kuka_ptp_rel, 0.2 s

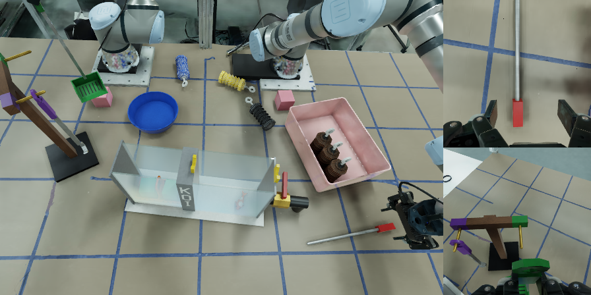R joints 92 -123 106 -94 -122 56, 322 -370 481, 30 -53 -79, -87 -50 0, 23. L joints -66 -133 -63 -80 88 -256, 728 541 114, -9 -7 -99, -98 -18 10, 74. Camera 874 6 796, -50 7 -87, 2 100 7

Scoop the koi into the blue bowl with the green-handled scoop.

R: PTP_REL {A1 0.49, A2 0.94, A3 -0.94, A4 -0.06, A5 0.17, A6 -0.28}
R: GRIP(0.5)
L: GRIP(74.4)
